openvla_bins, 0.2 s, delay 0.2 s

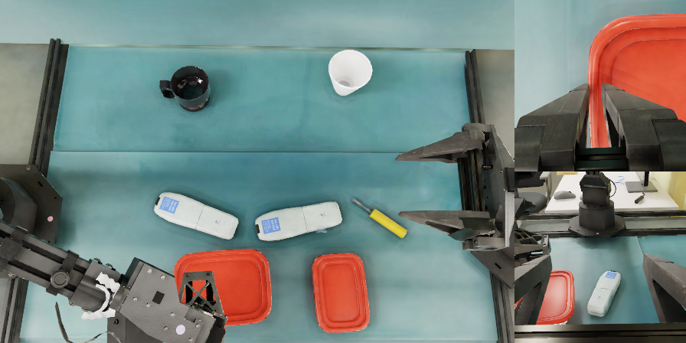R 186 17 563, -100 -3 2, 4 -96 29, 67. L -84 244 730, -6 29 96, -7 -96 29, 7. Camera 835, 0 -29 -96

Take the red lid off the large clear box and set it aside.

128 128 128 128 128 128 255 128 124 125 128 128 128 14
